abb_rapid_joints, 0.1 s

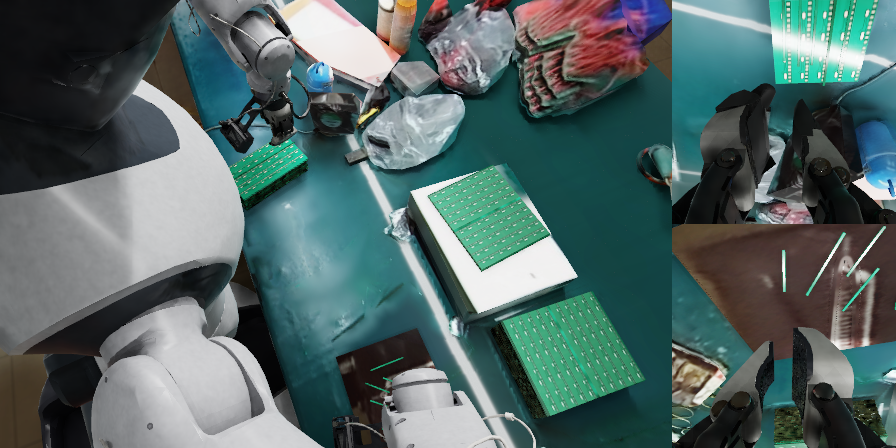R joints 54 -37 -98 -126 -115 -29 -4, 226 -354 121, 0 0 -100, 36 93 0, 11. L joints -45 -44 68 -124 114 -39 17, 293 268 194, 1 0 -100, -16 99 0, 10. Camera 105 -336 968, 22 40 -89, 88 -48 0
T_ROB_R: MoveAbsJ [54.3,-37.0,-98.3,-126.0,-115.2,-29.5,-3.8], vmax, fine, tool0;
T_ROB_R: g_MoveTo 10.8;
T_ROB_L: MoveAbsJ [-45.2,-44.2,68.2,-123.8,114.4,-39.2,16.6], vmax, fine, tool0;
T_ROB_L: g_MoveTo 10.4;

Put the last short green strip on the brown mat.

Stop;
